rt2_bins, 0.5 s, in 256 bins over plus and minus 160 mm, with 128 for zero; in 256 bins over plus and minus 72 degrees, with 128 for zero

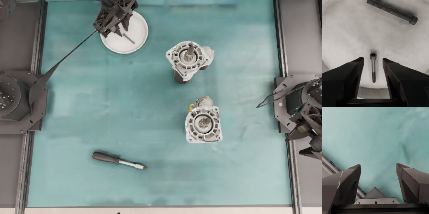R -139 -327 201, -29 30 -91, 71 70 1, 39. L 252 135 29, -10 -11 -99, 75 -66 0, 21. Camera -164 13 799, 19 -2 -98, 1 -100 2

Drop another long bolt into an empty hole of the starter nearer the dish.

0 128 128 128 128 128 128 108 128 127 123 128 128 128 185
